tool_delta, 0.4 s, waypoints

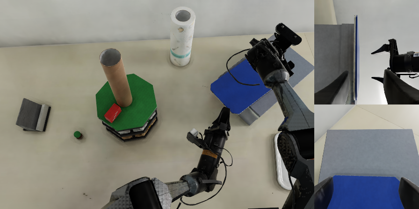R 385 691 456, 55 73 42, 60 0 -80, 81. L 206 741 276, 38 -3 93, -3 -100 -2, 41. Camera 865, -1 92 39, 100 2 0

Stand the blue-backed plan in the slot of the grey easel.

R500500500500500500499 L504488562503502501499
